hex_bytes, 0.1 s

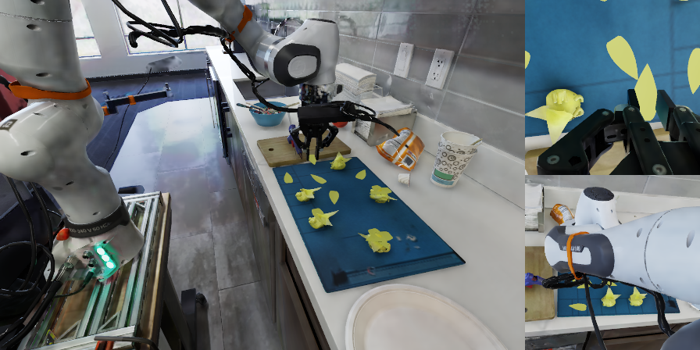R 134 377 669, 2 100 2, -100 2 -3, 24. Camera 451, -2 55 83, 100 4 0

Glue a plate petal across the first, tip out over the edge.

89A7ED7FF7FB8018E9FF0
